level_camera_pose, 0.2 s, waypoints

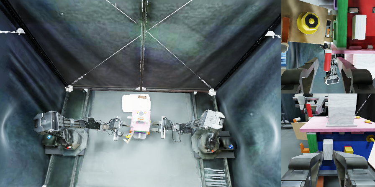R 86 1148 306, -98 17 9, 9 0 100, 18. L -38 1080 264, 98 19 -8, 8 0 100, 33. Camera 1254, 2 90 44, 100 -2 0
R521787327402517509509500600018 L491770316598519492508500600033

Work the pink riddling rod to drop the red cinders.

R521787327402517509509500600000 L493770316598518492509500600034
